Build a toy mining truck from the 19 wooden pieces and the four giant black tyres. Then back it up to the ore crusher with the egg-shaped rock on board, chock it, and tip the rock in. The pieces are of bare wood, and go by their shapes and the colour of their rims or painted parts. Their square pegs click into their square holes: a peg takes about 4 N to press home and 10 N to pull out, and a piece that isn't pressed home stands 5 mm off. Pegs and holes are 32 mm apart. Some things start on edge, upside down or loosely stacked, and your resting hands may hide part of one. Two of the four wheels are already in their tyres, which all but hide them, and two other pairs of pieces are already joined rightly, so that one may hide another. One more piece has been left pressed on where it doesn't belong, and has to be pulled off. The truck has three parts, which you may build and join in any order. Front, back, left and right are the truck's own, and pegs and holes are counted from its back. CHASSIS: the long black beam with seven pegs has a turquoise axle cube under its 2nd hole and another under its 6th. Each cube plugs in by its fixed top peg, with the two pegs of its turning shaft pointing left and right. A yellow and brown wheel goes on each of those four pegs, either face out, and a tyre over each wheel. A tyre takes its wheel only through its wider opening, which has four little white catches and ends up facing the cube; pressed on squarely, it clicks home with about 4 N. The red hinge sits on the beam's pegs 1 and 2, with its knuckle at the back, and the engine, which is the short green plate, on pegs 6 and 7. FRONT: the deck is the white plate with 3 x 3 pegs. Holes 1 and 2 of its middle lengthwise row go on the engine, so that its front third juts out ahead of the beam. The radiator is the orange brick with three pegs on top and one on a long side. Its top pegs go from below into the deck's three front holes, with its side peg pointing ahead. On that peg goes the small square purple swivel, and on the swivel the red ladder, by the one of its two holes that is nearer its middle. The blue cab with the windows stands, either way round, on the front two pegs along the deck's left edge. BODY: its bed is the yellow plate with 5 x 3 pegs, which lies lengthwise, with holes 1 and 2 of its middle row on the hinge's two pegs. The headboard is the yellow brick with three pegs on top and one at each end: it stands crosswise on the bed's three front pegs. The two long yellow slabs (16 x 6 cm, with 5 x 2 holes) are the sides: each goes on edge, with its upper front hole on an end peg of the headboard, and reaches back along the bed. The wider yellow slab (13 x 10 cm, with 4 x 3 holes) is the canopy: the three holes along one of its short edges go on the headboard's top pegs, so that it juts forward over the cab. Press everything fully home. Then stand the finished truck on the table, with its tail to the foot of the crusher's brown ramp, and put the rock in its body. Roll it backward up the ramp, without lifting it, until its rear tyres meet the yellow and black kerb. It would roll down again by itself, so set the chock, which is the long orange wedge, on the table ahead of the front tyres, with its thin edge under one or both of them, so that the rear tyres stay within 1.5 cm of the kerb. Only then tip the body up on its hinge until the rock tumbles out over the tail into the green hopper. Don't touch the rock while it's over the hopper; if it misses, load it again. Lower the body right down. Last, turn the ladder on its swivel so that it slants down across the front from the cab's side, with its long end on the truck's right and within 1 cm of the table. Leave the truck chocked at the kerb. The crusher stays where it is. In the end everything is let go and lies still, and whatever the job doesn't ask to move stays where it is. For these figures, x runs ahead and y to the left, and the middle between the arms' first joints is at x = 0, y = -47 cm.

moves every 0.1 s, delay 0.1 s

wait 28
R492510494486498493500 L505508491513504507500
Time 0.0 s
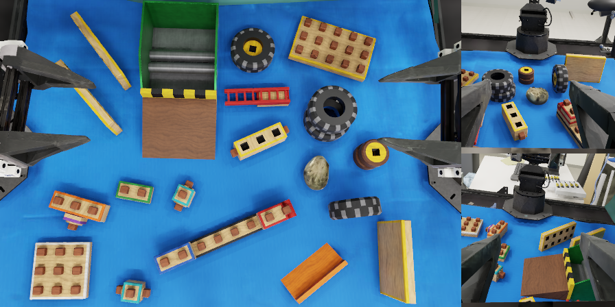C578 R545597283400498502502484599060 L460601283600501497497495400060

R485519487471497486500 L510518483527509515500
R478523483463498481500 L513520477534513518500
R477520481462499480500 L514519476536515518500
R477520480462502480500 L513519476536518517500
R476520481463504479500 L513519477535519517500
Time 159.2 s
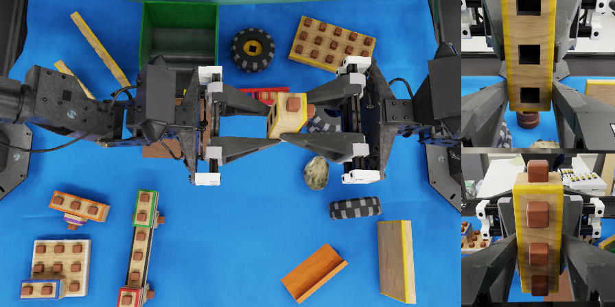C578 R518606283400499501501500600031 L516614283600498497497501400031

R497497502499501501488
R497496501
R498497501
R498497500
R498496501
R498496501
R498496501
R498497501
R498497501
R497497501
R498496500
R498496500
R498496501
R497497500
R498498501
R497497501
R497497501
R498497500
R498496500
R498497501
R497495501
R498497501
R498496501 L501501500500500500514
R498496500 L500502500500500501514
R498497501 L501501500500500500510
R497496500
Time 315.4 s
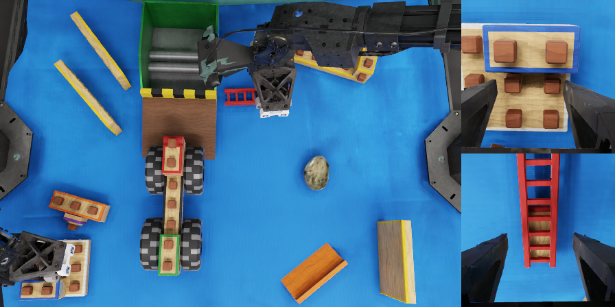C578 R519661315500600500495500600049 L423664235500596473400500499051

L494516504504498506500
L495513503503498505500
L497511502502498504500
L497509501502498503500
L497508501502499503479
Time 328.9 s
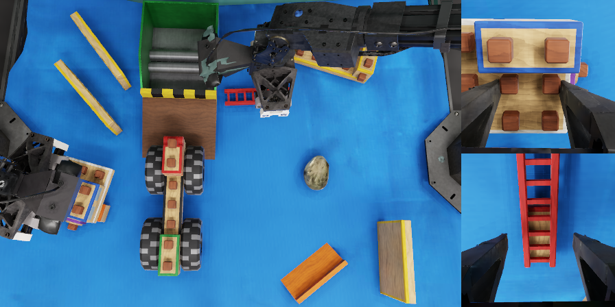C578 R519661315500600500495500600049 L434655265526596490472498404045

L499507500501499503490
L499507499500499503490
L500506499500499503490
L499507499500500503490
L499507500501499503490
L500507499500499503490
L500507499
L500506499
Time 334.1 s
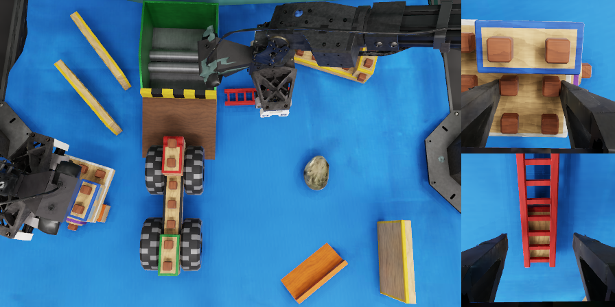C578 R519661315500600500495500600049 L434655265528595491471499404045

L500507499
L499507499500499503490
L499507499500499504490
L499505499500500503490
L500502500500500501490
L500500500500500499490
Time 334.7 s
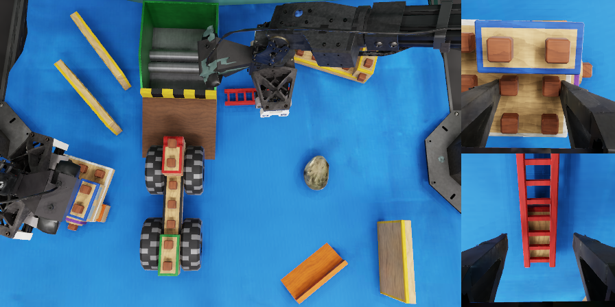C578 R519661315500600500495500600049 L434655265529595491471499404045

hold
L500503499
L500505499
L499506499500500503490
L499506499500500503490
L499506499501500503490
L500506499501500503490
L499506499
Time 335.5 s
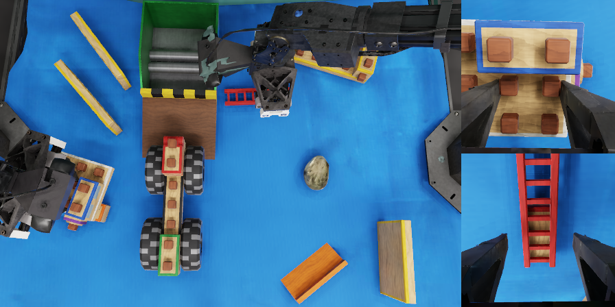C578 R519661315500600500495500600049 L434654266531595491471500404045

L501505498
L500506498
L500506498
L500505498
L500506498
L500506498
L500506499
L500506499
L500506499
L500506498
L501506498
L500506499
L500506498
L501505498
L501505498
L500506498
L500506498
L500506499
L501505498
L500506499
L500506498
L501505498
L501505498
L501506498
L500506498
L500505498
L501505498
L500506498
L500498498500498507490
L499489497500498512490
L502493497499498510490
L504502497499498506490
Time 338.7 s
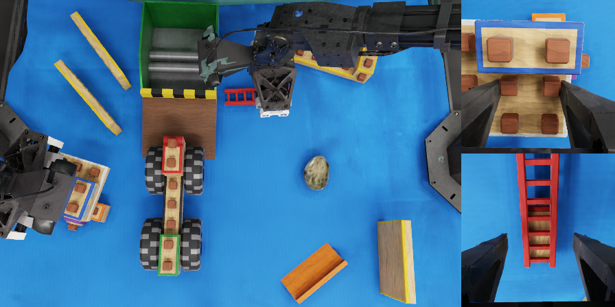C578 R519661315500600500495500600049 L433651265523597492471499404045

L504509498500499503490
L504511497
L504512498
L503511498
L500511500500499503490
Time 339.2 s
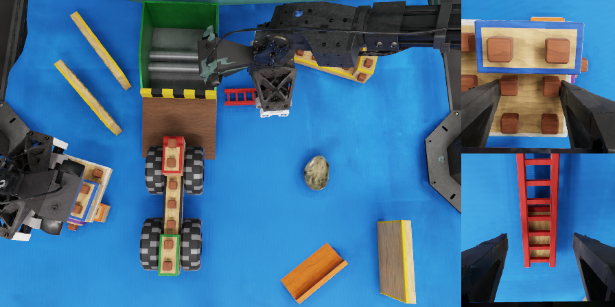C578 R519661315500600500495500600049 L434653265523597491472498404045

L500509500500499503490
L500507500
L499507500500499503490
L499507500500499503490
L499507500500499503490
L499507500500499503490
L500507500
L500507499500499503490
L500507500500499503490
L500508500
L500507500
L500507500500499503490
L500506500
L501506500
L499507500500499503490
L499508501501499503490
L499507500500499503490
L500506500
L500507499500499503490
L500507500
L500507500
L500506500
L499507500500499503490
L502509499499499499490
L504511499499499495490
L503509499499499496490
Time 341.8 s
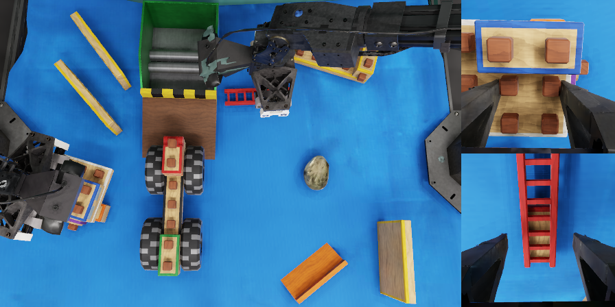C578 R519661315500600500495500600049 L435654265527596491472498404045

L501507499
L499507498
L501505498
L500506498
L500506499
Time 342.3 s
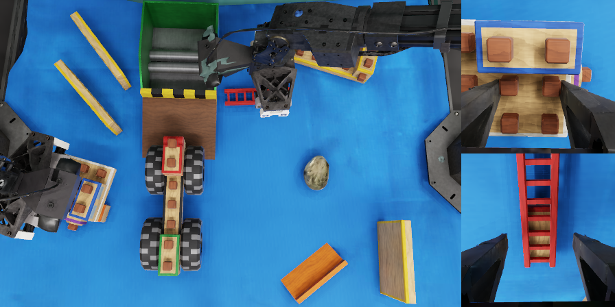C578 R519661315500600500495500600049 L435655265530595490472499404045

L500506499
L499506498
L499506499
L500505499
L500505498
L499506499500500503490
L500506499
L500506499
L500506499
L500506499
L499507499501499503490
L498510500501499504490
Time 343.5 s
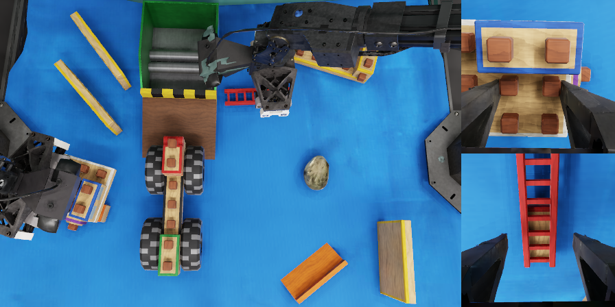C578 R519661315500600500495500600049 L435655265529595490472499404045

L497512501501499505490
L496514501501499506490
L496515500502500507490
L496515500502500507490
L498512500502500505490
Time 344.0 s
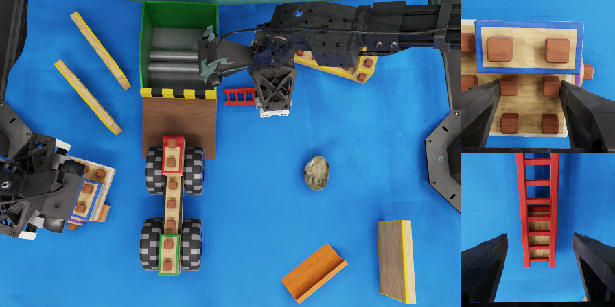C578 R519661315500600500495500600049 L434658265525596492473499404045

L498509500501500504490
L498509501501500504490
L498508500501499504490
L499516499501500502490
L500523498501500500490
L499521499
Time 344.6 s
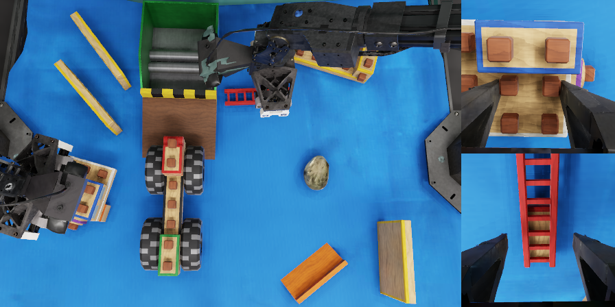C578 R519661315500600500495500600049 L436659265528596492473500404045

L496517501502500503490
L500500500500500500490
L500500500500500500490
L500507499
L500507500
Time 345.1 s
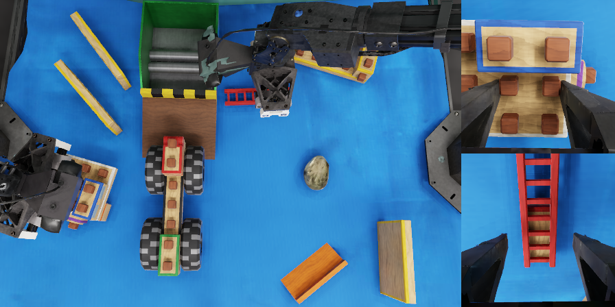C578 R519661315500600500495500600049 L435657266531595492472501404045

L499507500
L499507500
L498506499
L499502499500500501490
L501500499
L500501499
L500503499
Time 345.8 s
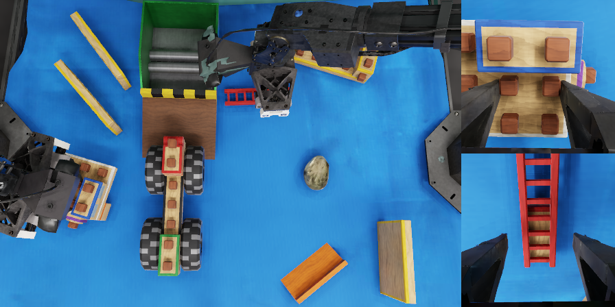C578 R519661315500600500495500600049 L435657266531595492472501404045

L500504499
L500505499
L501504499
L501504499
L501504498
L500505498
L500505498
L501505499
L501505499
L501505498
L500505498
L500505498
L501505498
L501505499
L501504498
L500505498
L501505499
L500505499
L500505498
L500505498
L501504498
L501505498
L500505498
L501505499
L501504498
L501504498
L501504498
L501504498
L501505498
L500505498
L501505499
L501505499
L500512498
L499519498500500503490
L497525499500499505490
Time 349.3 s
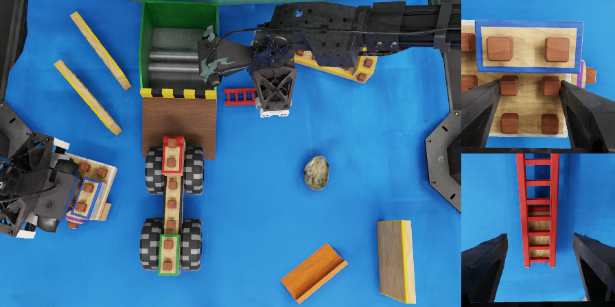C578 R519661315500600500495500600049 L435658266532594492472501404045

L496527499500500506490
L495522499500499506490
L500500500500500500490
L500500500500500500490
L502508497
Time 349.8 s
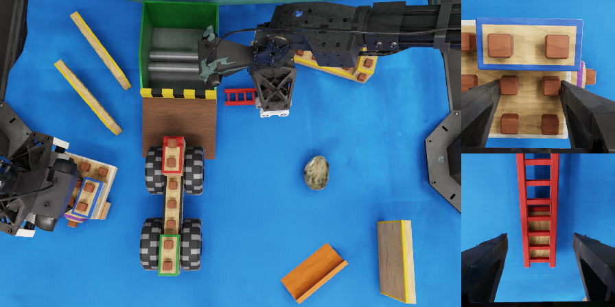C578 R519661315500600500495500600049 L435657266534594491471502404045

L500509497
L499507499
L499507499500500503490
L499507499
L499507499
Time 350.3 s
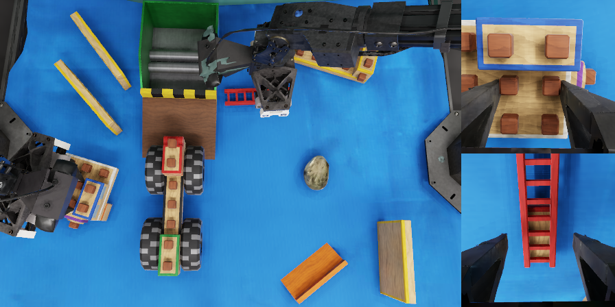C578 R519661315500600500495500600049 L435658266534594491471501404045

L499505499
L499502500500500501490
L500500501
hold
L500503500
L500505500
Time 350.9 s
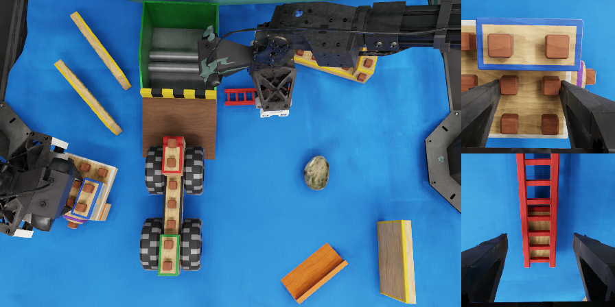C578 R519661315500600500495500600049 L435656266535593490471501404045

L500506500
L501505499
L501505500
L501504499
L501505499
L501504499
L501504499
L500506500
L501505499
L501504499
L501505499
L501504499
L501505499
L500513499
L499520499500500503490
L497527500501500505490
L497529500501499505490
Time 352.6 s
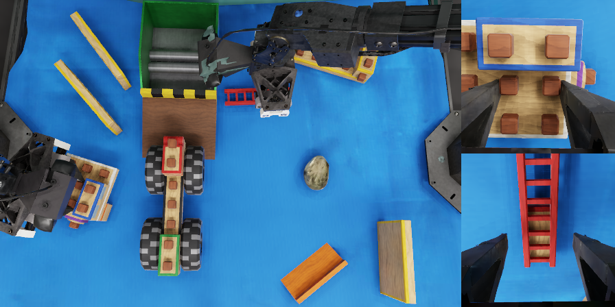C578 R519661315500600500495500600049 L436659266536593490470501405045

L500500500500500500490
L500500500
L500502499
L500502499
L500503499
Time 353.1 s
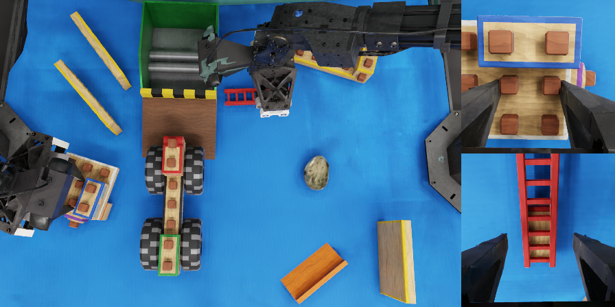C578 R519661315500600500495500600049 L435658266537592490470502405045

L502502498
L502503498
L502502499
L503501499500500500490
L503500499
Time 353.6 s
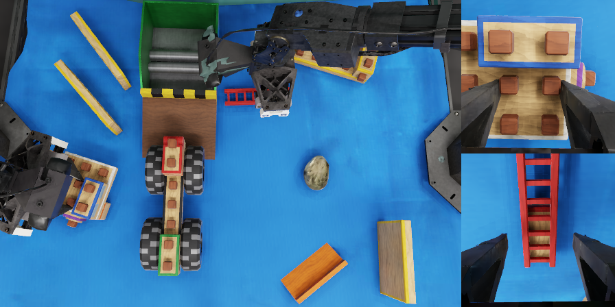C578 R519661315500600500495500600049 L435657266537592490470502405045

L503501499
L502503499
L501504499
L501504499
L501504498
L501504499
L501504499
L501504498
L502504498
L501504499
L501504499
L502504499
L501504498
L501504498
L501504498
L501504499
L501504498
L502504498
L502504498
L501504498
L502504498
L501504499
L502504498
L501504498
L501504498
L502504498
L502504498
L501505499
L501504499
L501505499
L501504498
L502504498
L502504498
L502503498
L501504498
L502504498
L502503498
L502504499
L501505499
L502504498
L502504498
L502504498
L501505498
L502504498
L501504498
L501504499
L502504498
R499498501 L502504498
L502504498
L501504498
L502504498
L502504498
L501505498
L502504498
R498509500 L501490499
R499520500 L501476498
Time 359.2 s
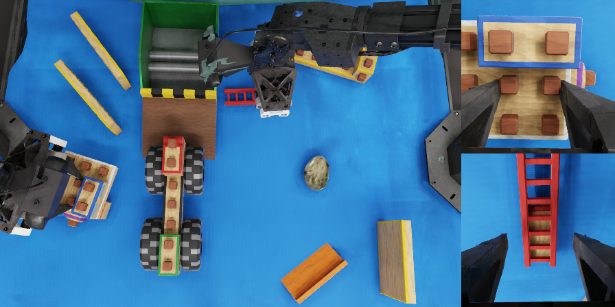C578 R518662315499600501495499600049 L435654267538592490470502405045

R500527499 L504456497
R503532499 L505443497
R503522499 L507436496
R504512498 L509435496
R505506499 L518449497494493496490
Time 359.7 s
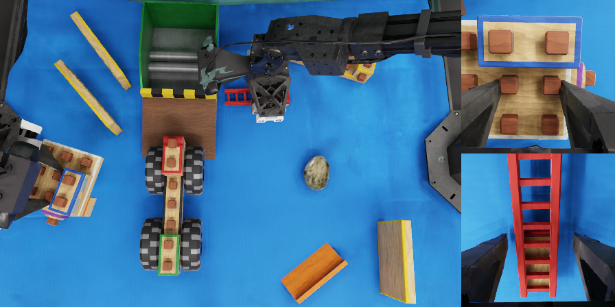C578 R518669315498600501495499600049 L435632266538592490470502405045

R506504499 L525463498490486493490
R506504498499500499469 L531478499483479486490
R505504499499500499469 L535485497478477480490
R503502498499500500481 L540492497474476479490
R504503500500500499488 L544499499473475481490
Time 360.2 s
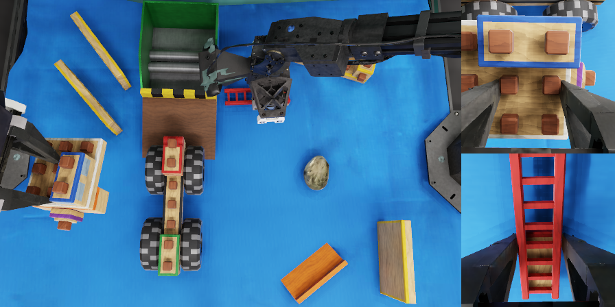C578 R519670315499600500495500600031 L446620266563576482497480402045

R504503500500500499488 L547502501471475483490
R504503499500500499488 L549504500470477484490
R504503498 L551505501469478485490
R503502499 L551505502467480486490
R504503499 L553504503466482486490
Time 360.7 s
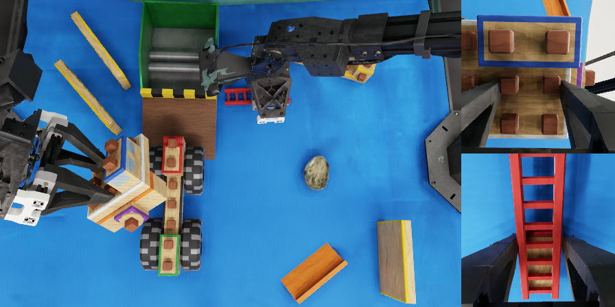C578 R519670315499600500495500600031 L466619265586546480519434427045

R504503499 L553505505465483487490
R503502499 L553505505465486486490
R503502499 L553505505465488484490
R503502499 L553503505465490483490
R504502499 L554498506464492481490
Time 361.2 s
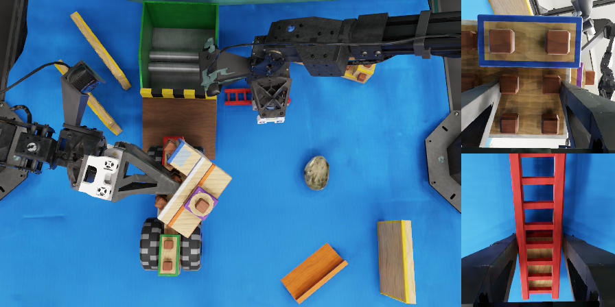C578 R519670315499600500495500600031 L487621266597516482512403480045

R504503500 L538498506477495487490
R504503499 L520500506491497493490
R504502499 L510500506498497497490
R504502500 L508501505
R503502499 L507501504
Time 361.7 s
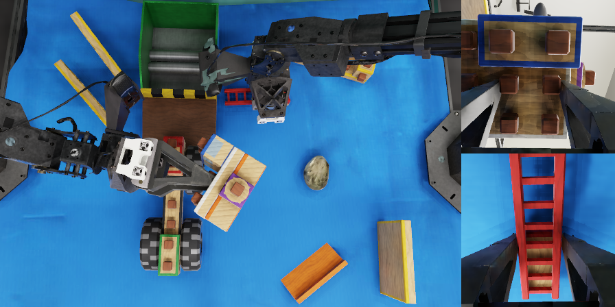C578 R519670315499600500495500600031 L495620266599502484502400501045

R504502499 L506501504
R504502499 L507501503
R504502499 L507501502
R504503499 L506503503
R504502499 L506502503
R504502499 L507501503
R504502500 L507501503
R504503499 L507502503
R504503499 L506502503
R504502500 L506501504
R503501500 L507502503
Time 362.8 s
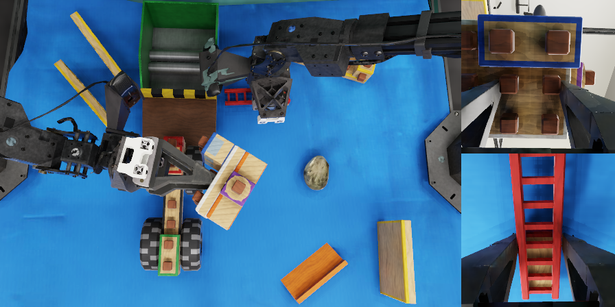C578 R519670315498600500495499600031 L495620267599502484502400501045

R503501500 L507501503
R503501499 L506501503
R502502499 L506502503
L506502502
R502502498 L507501503
R502502500 L506501503
R502501499 L506501503
R502502500 L506502503
R502501500 L506502503
R501482499 L506502503
R500462500 L506502504
R497442500 L507501503
R493430501500500503490 L506501503
R493426502501500503490 L506502503
R493425501501500503490 L506501503
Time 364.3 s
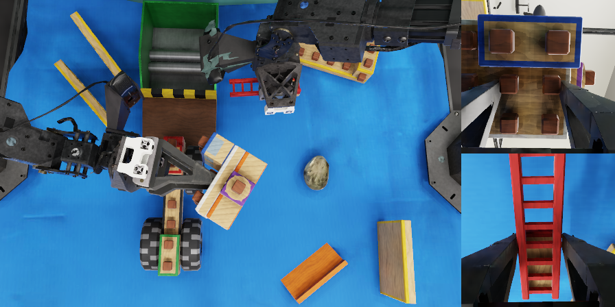C578 R520647314502600499495501600031 L495620267599502484502400501045

R493425502501501503490 L506502503
R494425501501500503490 L506502503
R493426497501500503490 L506501503
R492427491501500504490 L507501503
R489436473500488505490 L506501502
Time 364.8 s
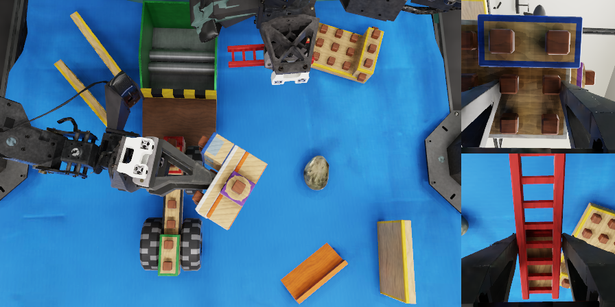C578 R519622314502600500496501600031 L495620267599502484502400501045

R486444457500475505490 L506502503
R482455442500468505490 L506501503
R481464437500468505490 L507501503
R481469436500468505490 L506502503
R481473437500468504490 L506502503
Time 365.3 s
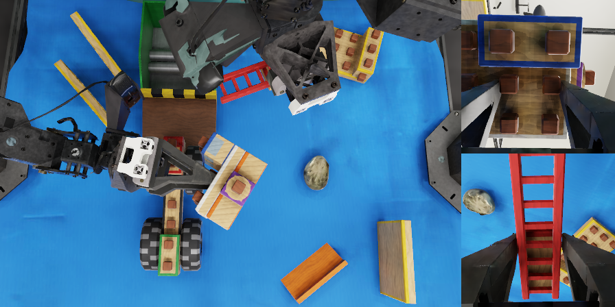C578 R514604293498600500455499589031 L495620267599502484502400501045

R481474437500469504490 L506502503
R481474436500469504490 L506502503
R483479437500469504490 L506502503
R484483441501470504490 L506502502
R489499461500481503490 L507501503
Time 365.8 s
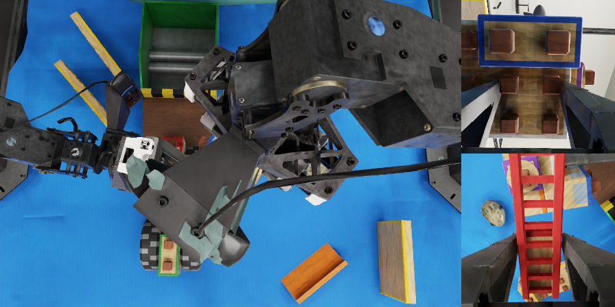C578 R506595267494600499419496558031 L495620267599502484502400501045

R494515480500492502490 L506502503
R496513493499498502490 L506501503
R499502499 L506502503
R501494499 L506502503
R501492500 L507501503
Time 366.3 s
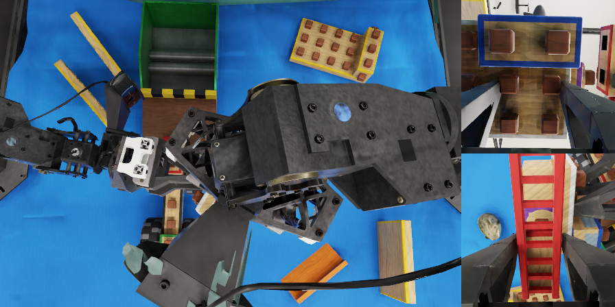C578 R504601262494600499415496552031 L495620267599502484502400501045

R501492499 L506502503
R501493500 L506501503
R501493499 L506502502
R501493499 L506502503
R501493498 L507500503
R501493499 L506502503
R501494499 L507501503
R501492499 L506502503
R501493499 L506501503
R501492500 L506502503
R502493499 L506502503
R501492499 L507501503
R501492499 L507501503
R501492499 L506502503
R501492499 L506503504
R500494500 L506501503
R501492499 L506502503
R501492498 L506502503
R501492499 L506501503
R500495499 L506502503
R499499500500500501490 L506502503
R498501501500500500490 L506502504
R497504501 L506502503
R497506500500500499490 L506502503
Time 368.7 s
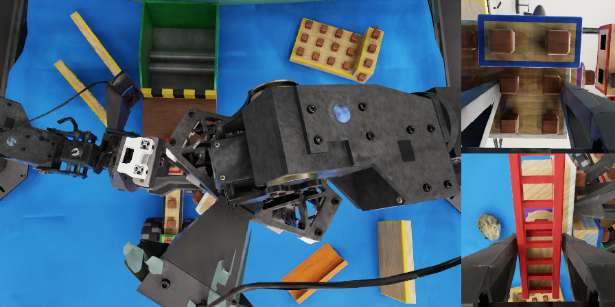C578 R504602262494600499415495553031 L495620267599502484502400501045

R496509499500500498490 L506501504
R496510499500499498490 L506501503
R496509499500499498490 L506501502
R497506498 L506501504
R497503498 L505502503
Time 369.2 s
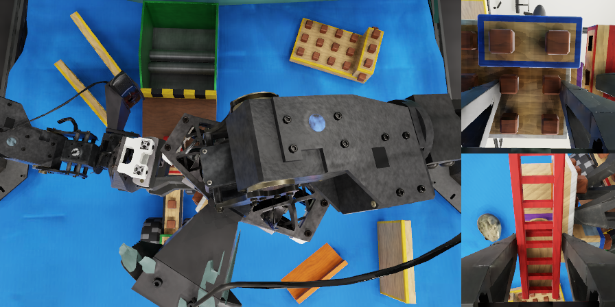C578 R503605262497600500415498552031 L495620267599502484502400501045

R497502499 L506502503
R497502499 L506502504
R499507499 L506501503
R500512499499500503490 L506501504
R501515499498500504490 L506499503
R503514500498500504490 L506499503
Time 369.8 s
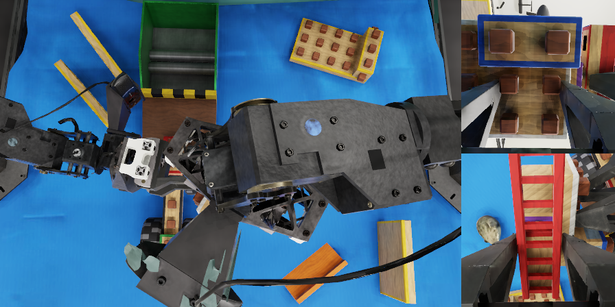C578 R504608262494600499415496552031 L495621267599503484504400501045

R502512500 L506496503501499497490
R501508500 L506495504501499496490
R501507498 L505493503500499496490
R500506499 L506492502500499496490
R499496498 L505491503500499495490
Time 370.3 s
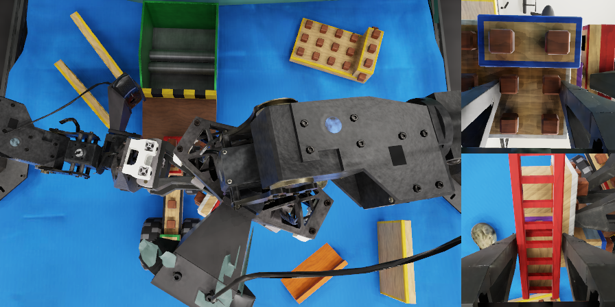C578 R504609262491600498415493552031 L495622267599505484505400501045

R498486498 L505492502500499496490
R498485498 L505492503500499496490
R498490498 L505495502501499497490
R499493498 L505498503
R498494498 L505497502
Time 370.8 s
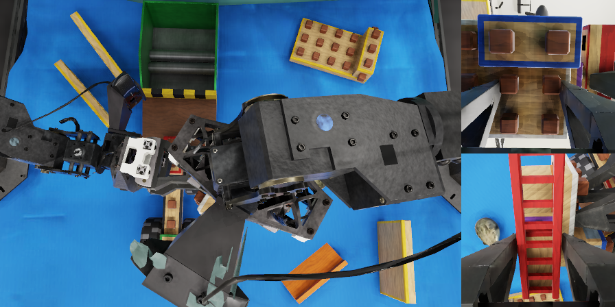C578 R504607262495600499415496552031 L495621267599502484502400501045

R498494498 L505498503
R498495498 L505498503
R499494497 L505498503
R498494498 L505499502
R498494497 L505498502
R498496498 L504499503
R498495498 L504499502
R498497497 L504499503
R498497498 L504500502
R498496497 L503500502
R498495497 L504499502
R498495498 L504499502
R498495498 L504500503
R498495498499499502517 L503500503
R498496498499499502517 L504499503
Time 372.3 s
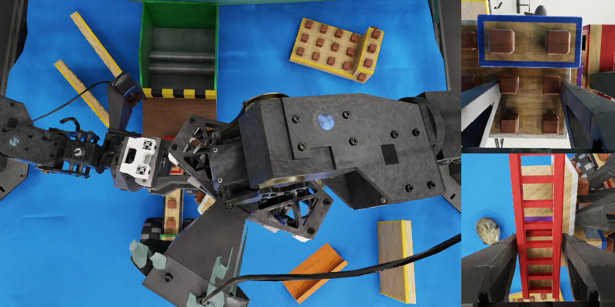C578 R504607262495600499415496552035 L496620267599502484502400501045

R498495498499500502512 L504500502
R499495498 L504501502
R499496498 L504499503
R499496498 L504500502
R499495498 L504499502
R500478500 L504501503
R501462502 L504500503
